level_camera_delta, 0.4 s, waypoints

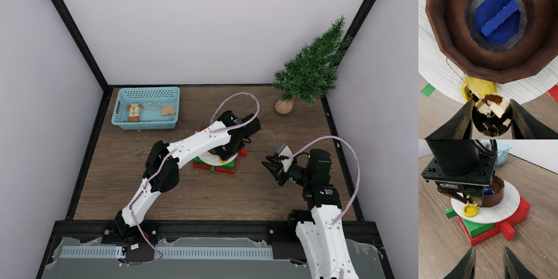R 185 763 375, -70 38 60, 65 0 76, 24. L 48 835 447, -7 98 19, 81 -6 58, 30. Camera 952, -2 85 52, 100 2 0

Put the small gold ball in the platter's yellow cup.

R500500500500500500501 L490525499499498509497
